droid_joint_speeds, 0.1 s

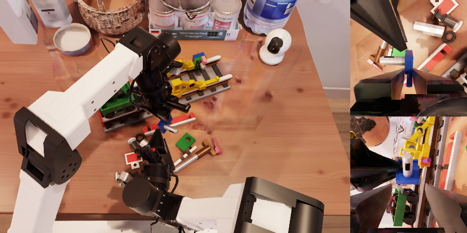R joints 70 114 48 40 72 -81, 275 18 114, 99 -3 -14, -15 -25 -96, 47. L joints -37 128 125 -86 17 -5, 323 11 128, -17 -24 -96, 47 83 -29, 12. Camera 3 -4 784, 45 -2 -90, 2 -100 3

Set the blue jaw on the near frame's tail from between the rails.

[-0.12, 0.07, 0.06, 0.11, -0.13, -0.06, 0.45, 0.00, 0.00, 0.00, 0.00, 0.00, 0.00, 1.00]
